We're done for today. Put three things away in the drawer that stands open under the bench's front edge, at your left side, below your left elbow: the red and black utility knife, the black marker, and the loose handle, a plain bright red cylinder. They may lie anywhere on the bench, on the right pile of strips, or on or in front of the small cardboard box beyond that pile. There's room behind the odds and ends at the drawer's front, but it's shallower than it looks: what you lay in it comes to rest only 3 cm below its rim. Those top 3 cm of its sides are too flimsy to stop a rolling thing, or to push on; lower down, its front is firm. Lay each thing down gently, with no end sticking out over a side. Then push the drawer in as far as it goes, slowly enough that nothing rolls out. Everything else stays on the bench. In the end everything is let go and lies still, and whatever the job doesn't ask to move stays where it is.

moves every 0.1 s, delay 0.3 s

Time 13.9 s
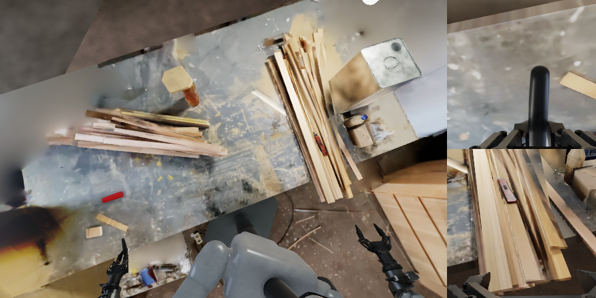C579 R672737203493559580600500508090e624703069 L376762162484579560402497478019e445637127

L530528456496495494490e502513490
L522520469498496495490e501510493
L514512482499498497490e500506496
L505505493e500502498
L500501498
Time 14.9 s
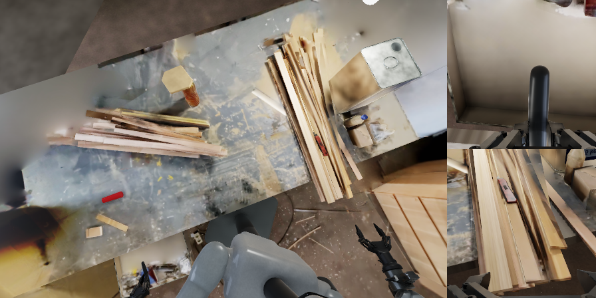C579 R672737203493559580600500508090e624703069 L395782129489585551407509464019e446647119

L497530501500498499490e487521497
L496557505500498498490e477542496
L495577513500498498490e470559497
L494587522e468568503
L493586531500501499490e470570510
L491575536500502500490e475564515
L489557533499502502490e481550516
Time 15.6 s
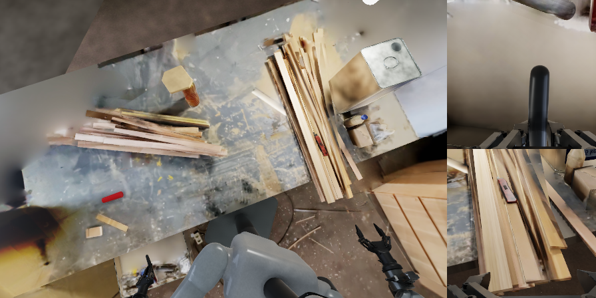C579 R672737203493559580600500508090e624703069 L392806132488586550408510462019e437663119

L492535522e489531512
L497514508e496513505
L498503499
L499500498
hold
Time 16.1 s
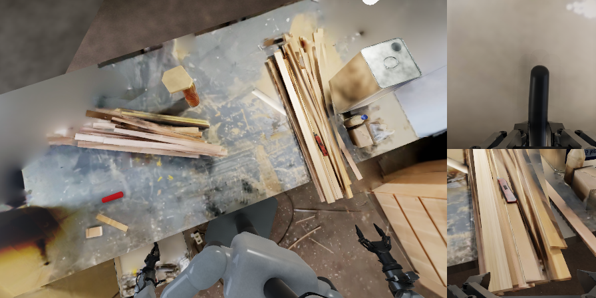C579 R672737203493559580600500508090e624703069 L389835147489586550407509464019e427688124

hold
R500500500500500500460 L500502499
R500500500500500500460 L500504499
R500500500500500500471e501478497 L500505500e509507491
R500500500500500500490e502471496 L500504500e511508488
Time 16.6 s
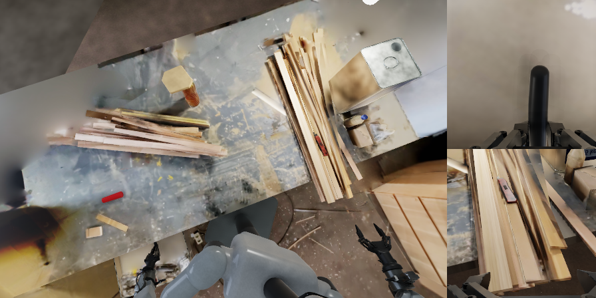C579 R672737203493559580600500508085e624702069 L388836147488586550407509464019e427689124

R500504497 L497503502
R500500500500500500500 L500500500
R500500500
L500499500
hold
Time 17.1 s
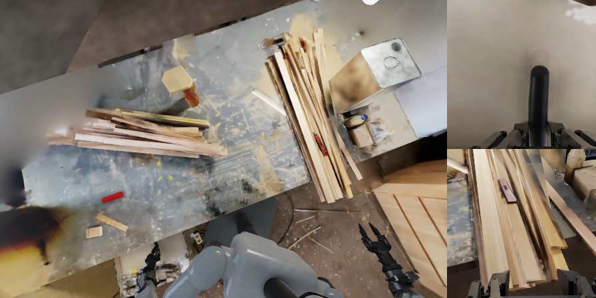C579 R672737203493559581600500508052e624696068 L389837147489586550407509464019e430691121

hold
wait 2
L499500501500500500531
L499500501500500500531
L499500501500501500527
L499500501500500500509
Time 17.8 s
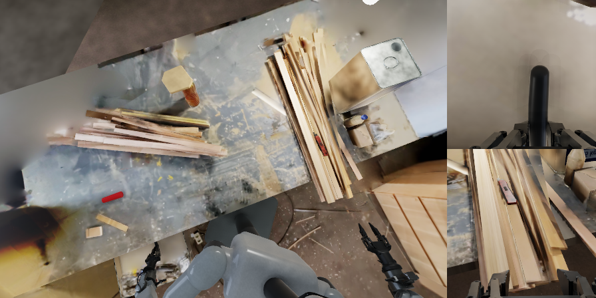C579 R672737203493558581600500508052e623696068 L389837146489586550407509464021e430690121

L499501500
hold
hold
hold
L501477498
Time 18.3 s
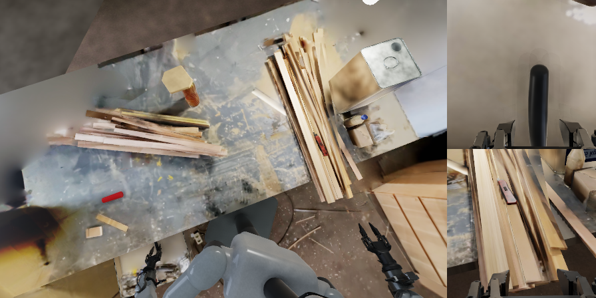C579 R672737203493558581600500508052e623696068 L389836146489586550407509464048e430688121

L502453495
L501439491
L504440494e519447491
L504441497e525451489
L502440497
L511446511500509498500
L521453523498516496500
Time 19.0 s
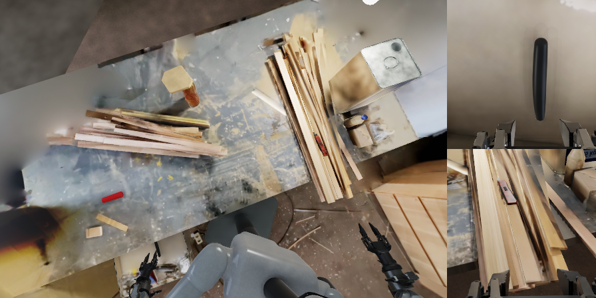C579 R672737203493558581600500508052e623696068 L390813143489586549407509464048e434668120

L526460534498519495500e506461518
L531463536498519495500e509465515
L531464538498518496500
L532466538498519495500
L534468539498520494500e506471522
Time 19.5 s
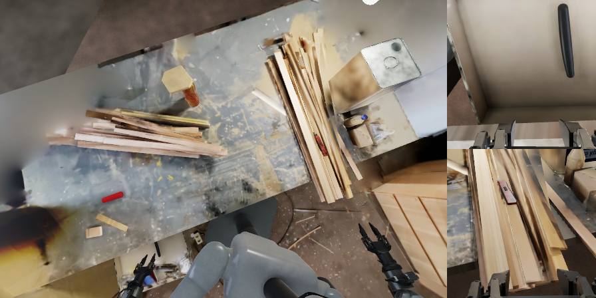C579 R672737203493558581600500508052e623696068 L399788150504588548402513484048e439646126

L533468538498519495500e510473519
L533468539498519496500
L534468538497519495500
L535469538497519495500
L534470538498519495500e509480522
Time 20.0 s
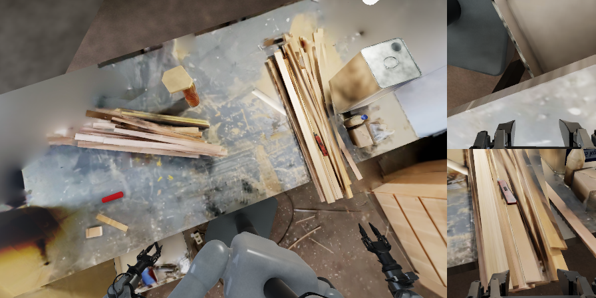C579 R672737203493558581600500508052e623696068 L414771169526588539404521516048e443630136

L522483522499512496500e505491510
L507494508500504499500
hold
hold
hold
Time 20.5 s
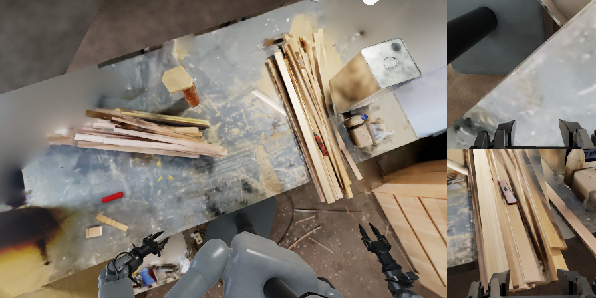C579 R672737203493558581600500508052e624696068 L427758183541587527413529539048e445621147

hold
R501500502499500500500e505498502
R502502509499499501500e514498505
R504504520500497501500e527497511
R506508530500495502500e539496517
R505511539499494502500e549495525
R504514548499493502500e556495533
R500517556499492503500e560494542
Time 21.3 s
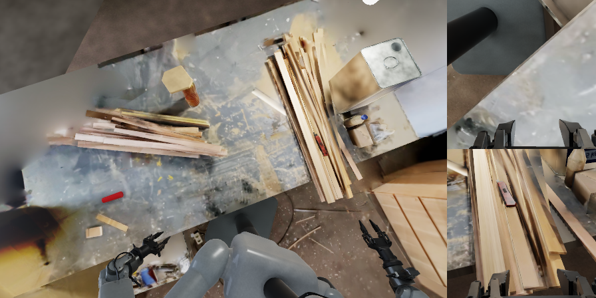C579 R674738208492558581599500510052e631695071 L428758183541587527413529540048e446621147

R498520562497491502500e562492551
R493523566496491501500e560492560
R488525569496491501500e555491567
R483528570496491500500e549491572
R479529569495491498500e542491576
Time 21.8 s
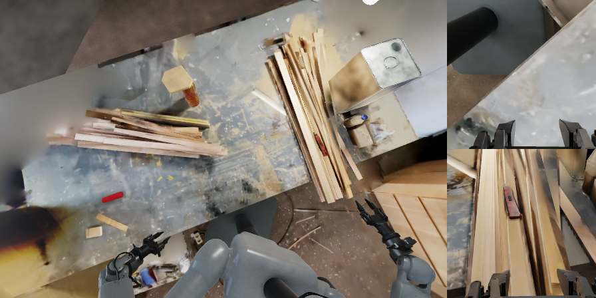C579 R676746234481560578598504520052e656692090 L428758183541587527413529540048e446620147

R475528565495491498500e533491576
R473526561496492497500e525491574
R472527554495493497500e517493569
R473522546496493497500e511493562
R479513541498495496500e506494551
